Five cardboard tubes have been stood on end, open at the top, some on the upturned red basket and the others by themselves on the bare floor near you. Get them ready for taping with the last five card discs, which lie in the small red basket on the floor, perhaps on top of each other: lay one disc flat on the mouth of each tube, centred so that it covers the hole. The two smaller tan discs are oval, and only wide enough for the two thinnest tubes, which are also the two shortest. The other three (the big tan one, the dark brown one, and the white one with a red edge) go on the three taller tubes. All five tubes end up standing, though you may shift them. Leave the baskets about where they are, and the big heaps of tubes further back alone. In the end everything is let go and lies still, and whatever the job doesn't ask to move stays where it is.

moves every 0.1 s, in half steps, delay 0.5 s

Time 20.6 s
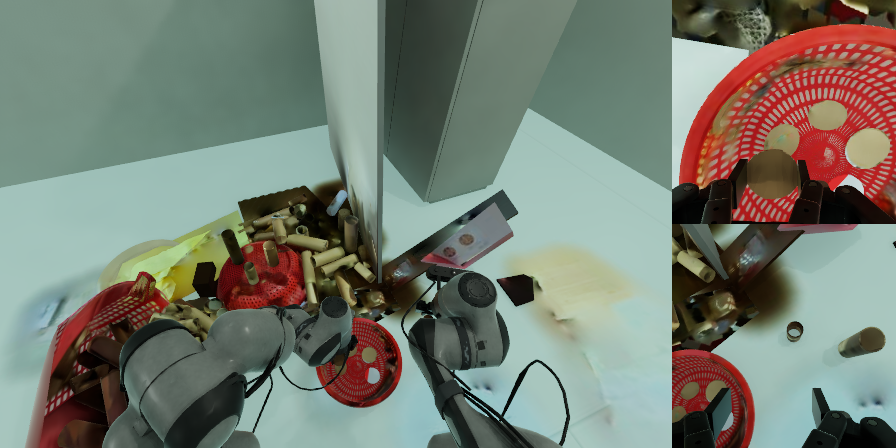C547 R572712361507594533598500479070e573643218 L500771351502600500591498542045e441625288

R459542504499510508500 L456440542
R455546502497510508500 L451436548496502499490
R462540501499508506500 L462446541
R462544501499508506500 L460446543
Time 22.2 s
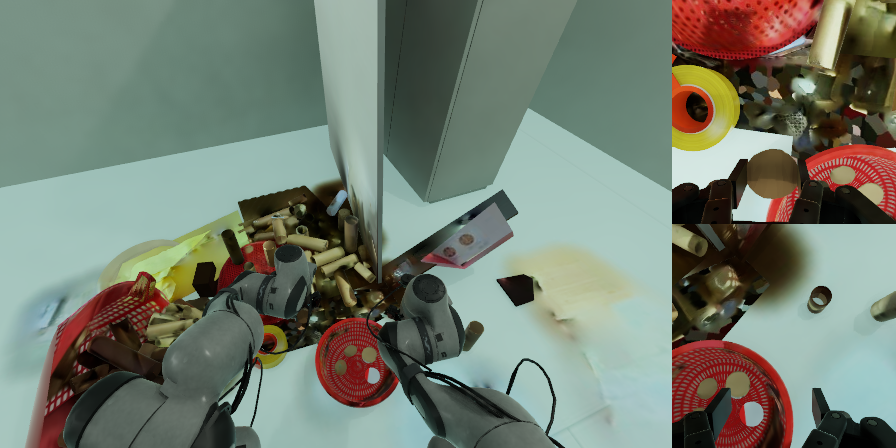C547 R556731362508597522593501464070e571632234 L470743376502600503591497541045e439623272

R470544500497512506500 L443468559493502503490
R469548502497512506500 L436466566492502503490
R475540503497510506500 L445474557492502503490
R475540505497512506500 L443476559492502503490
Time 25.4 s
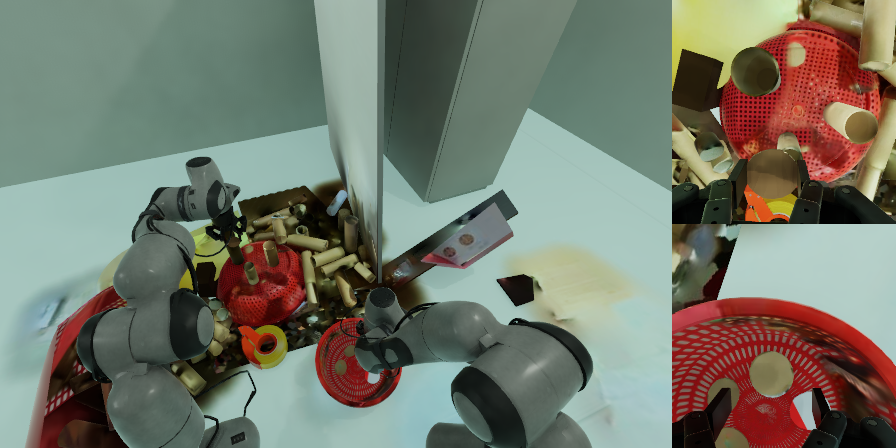C547 R532776362502600501577500436070e570625291 L406714434502600504593497537045e416633312

R494512499 L463518519491500505490
R494510499502504502500 L465518517491500505490
R494506499 L470518512493498505490
R494504499 L475518508493498505490
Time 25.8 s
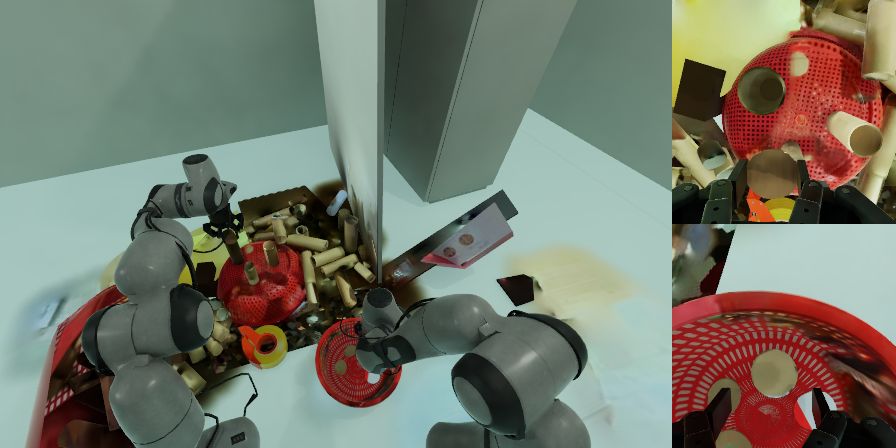C547 R530778361502600500576499435070e572626295 L403715437502600503593497537045e415636316

R496502499 L477516505493498507490
L477516505493498507490
L477516505493498507490
L483514506493498505490
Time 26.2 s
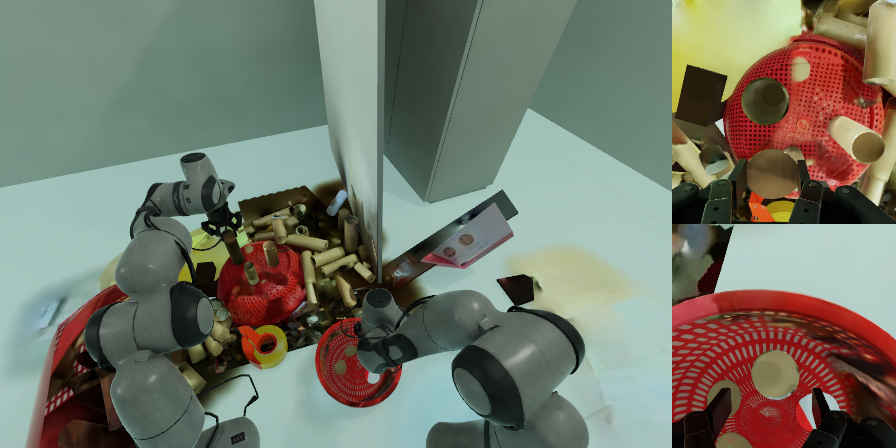C547 R530780362501600500576499435070e573626298 L401715439503600503593496537045e414637318

R499500496 L489510507495498503490
R501500494 L497504506
R501500494 L501500504
R503500494 L504496501
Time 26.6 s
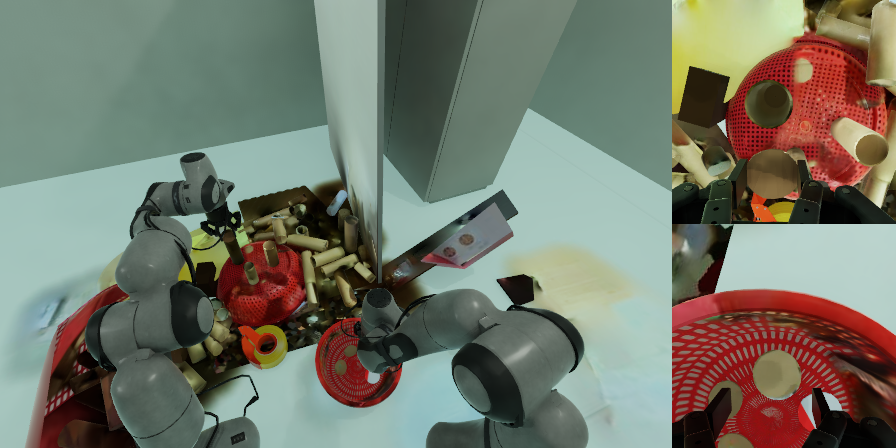C547 R530780362501600500575499434070e573627299 L399716439501600502593498537045e413638319

R503500496 L502496498
R504498499 L501496496
R504498499 L499498496
R502498500 L499500496
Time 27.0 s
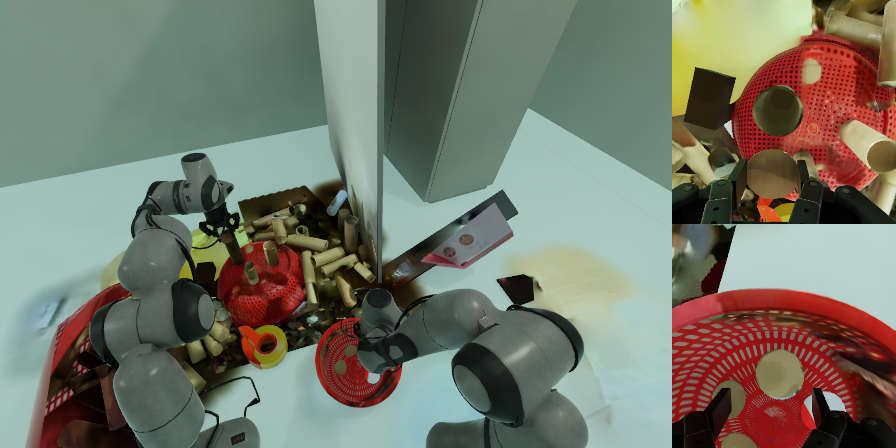C547 R529780362500600500575500434070e573627299 L397718440500600500593500537045e412640321

L499500496
R502496500 L501500496
R502496500 L501500496
L501500496
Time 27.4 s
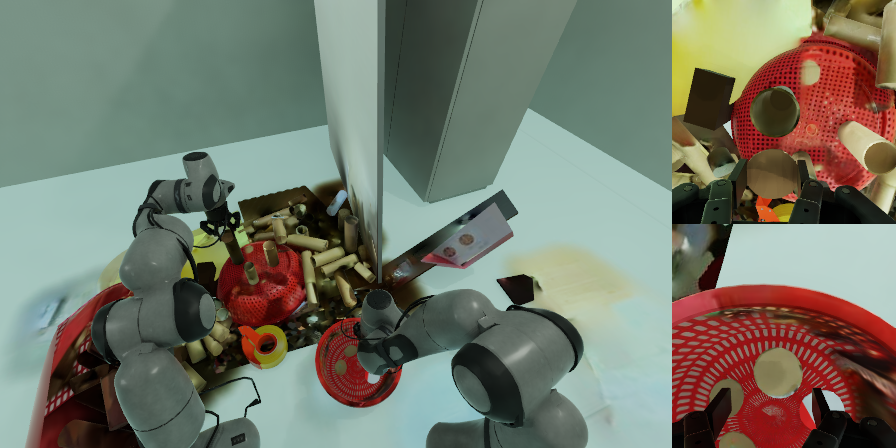C547 R529780361500600500575500434070e573627299 L398717441500600500593500537045e413640322

L501500496
L501500496
L501500496
L501500496
L501500496
L501500496
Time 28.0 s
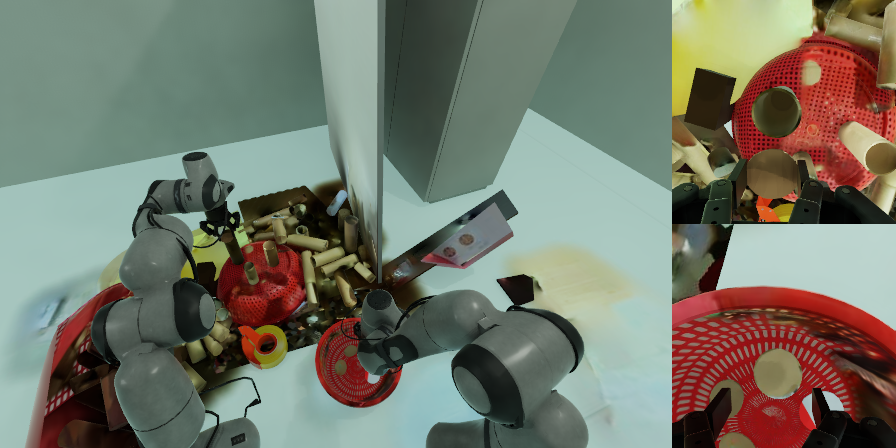C547 R529780362500600501575500434070e573626298 L397717441500600500593500538045e413640322

L501498496
hold
hold
hold
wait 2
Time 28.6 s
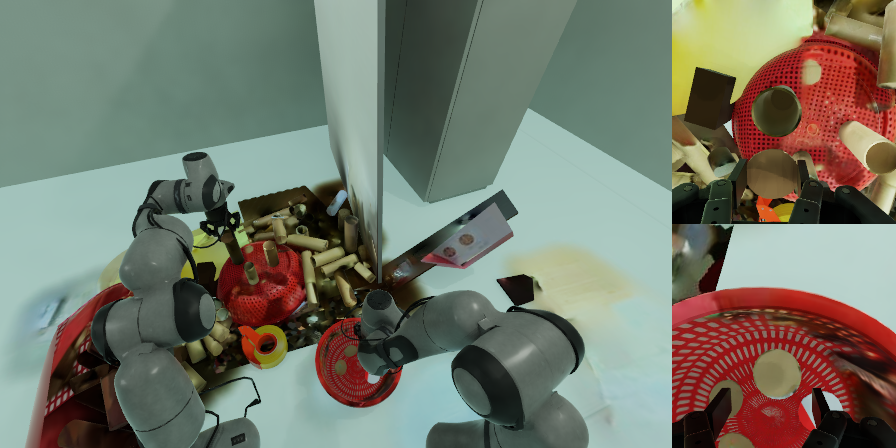C547 R530780362501600501575500434070e572626298 L398717440500600500593500538045e413640322

hold
R502522500 L490506527
R502538500 L483508548
R502548500498500502500 L481510562
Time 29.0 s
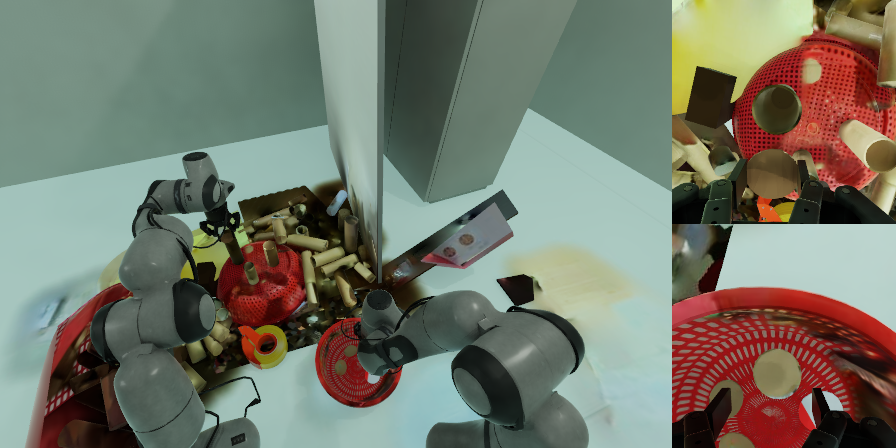C547 R529780361501600501575500433070e572626298 L398717440500600500593501538045e413640321

R498558502 L481518566
R495558503497502506500 L485522563
R493554505 L488524555
R491548509 L491520549
R488540510 L492514541
R488536512 L495514534
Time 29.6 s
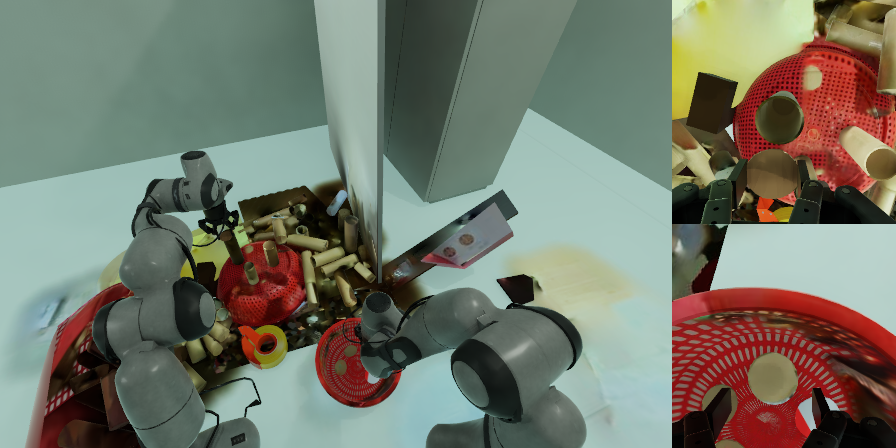C547 R531783361502600501575499434070e573627301 L396717443500600501592500538045e412642323

R490534513 L496518526
R490534513 L499520522
R492534511 L497522518
R492530511 L497518518
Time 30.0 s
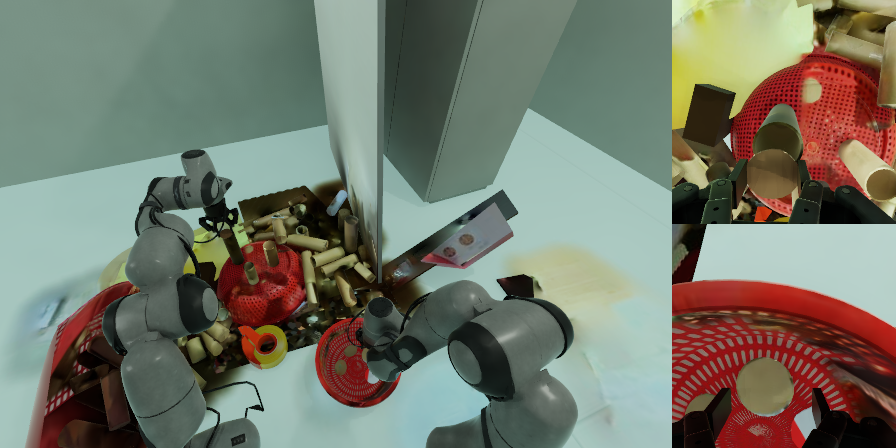C547 R531789360501600500575499434070e574630307 L394719448500600501592499539045e410647329

R492524511 L497514518
R494518511 L499510520
R494516511 L499508520
R495514509 L499506520
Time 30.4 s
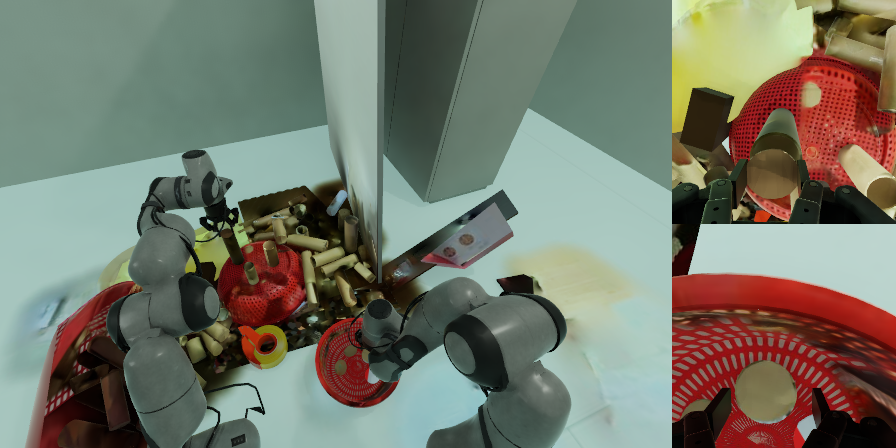C547 R531792360501600500575500433070e574632311 L394721450501600500592499539045e410649331

R495514509 L499508520
R495514507 L499506518
R497510506 L498504512
R497506504 L497498506
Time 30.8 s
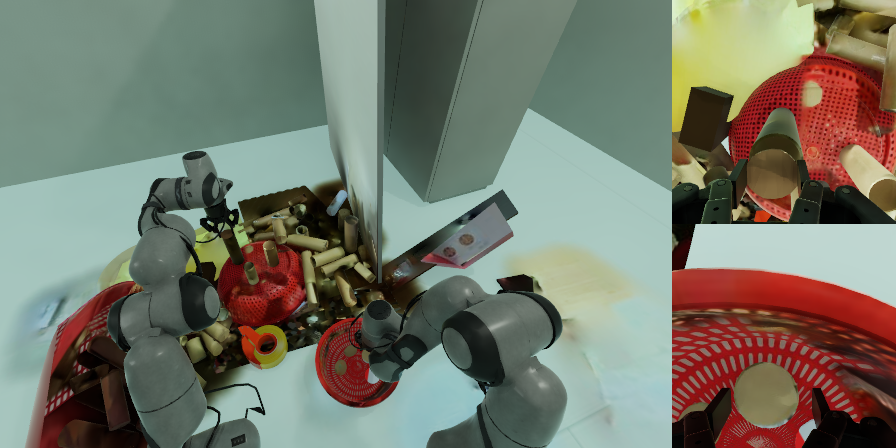C547 R531793360500600500575500433070e574633313 L394722450501600500592499539045e410650331

L496496501
L498496498
L501496496
L501498496
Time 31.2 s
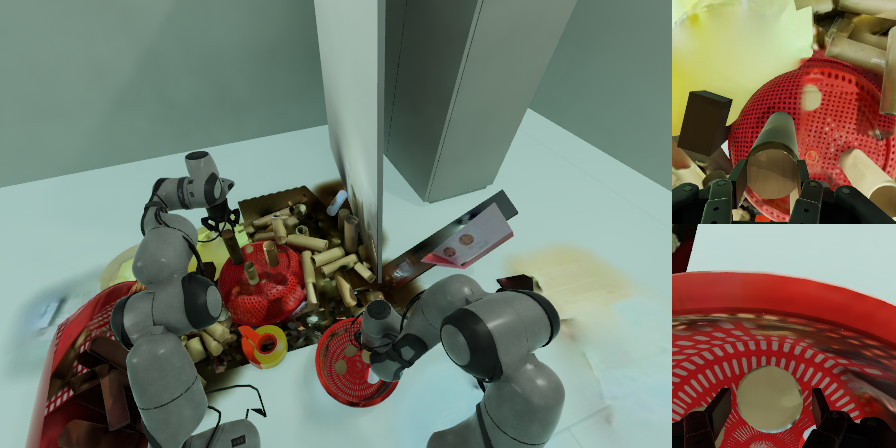C547 R530794361500600500575500433070e574634315 L394724452500600500592500538045e410651332

hold
hold
hold
hold
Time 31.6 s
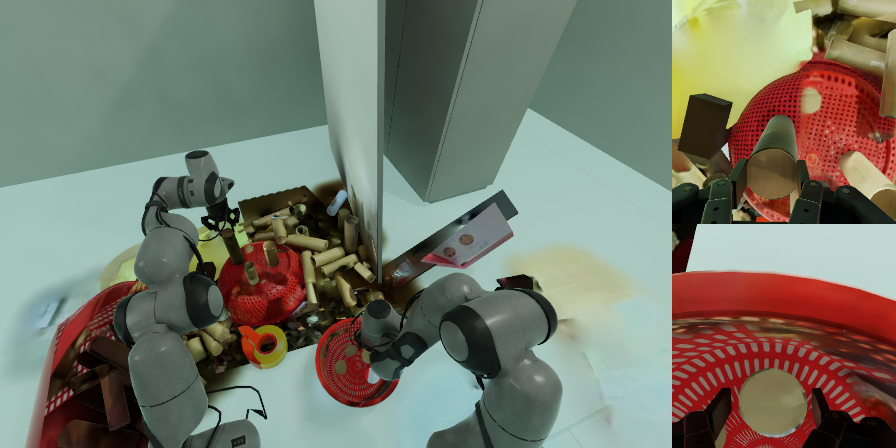C547 R530795362499600500574500433070e574635316 L393723453500600500593500538045e410653334

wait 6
R503500496
R503500494
R503500494
R503500496
hold
hold
hold
hold
hold
